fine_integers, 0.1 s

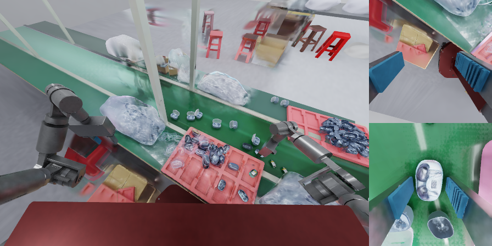R 391 -487 28, 0 0 -100, -71 71 0, 46. L 342 389 266, -3 0 -100, 2 -100 0, 74. Base. Camera 59 1 814, 59 1 -81, 1 -100 -1
39068,-48724,2812,12025,-28960,21,4600,34233,38873,26553,31400,236,-429,7400,0,0,0

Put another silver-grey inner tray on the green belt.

39068,-48724,2812,12025,-28960,21,4558,34233,38870,26559,31393,240,-413,7400,-9,1,7
